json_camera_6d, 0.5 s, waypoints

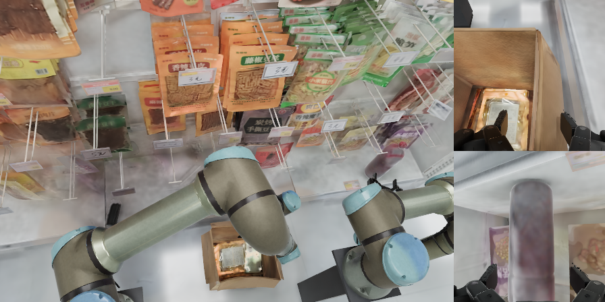R 723 120 1477, 31 -71 63, -94 -33 9, 87. L 53 322 1342, -57 47 68, -15 -87 48, 66. Camera 1561, 9 -49 -87
{"right": {"position": [0.723, 0.120, 1.477], "rotation": [-0.144, 0.624, 0.768, -0.941, -0.326, 0.088], "gripper": 0.087}, "left": {"position": [0.053, 0.322, 1.342], "rotation": [-0.811, -0.167, -0.560, -0.151, -0.866, 0.477], "gripper": 0.066}}

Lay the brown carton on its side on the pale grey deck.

{"right": {"position": [0.723, 0.120, 1.477], "rotation": [-0.149, 0.627, 0.765, -0.941, -0.327, 0.085], "gripper": 0.088}, "left": {"position": [0.053, 0.322, 1.342], "rotation": [-0.812, -0.176, -0.556, -0.140, -0.867, 0.479], "gripper": 0.026}}
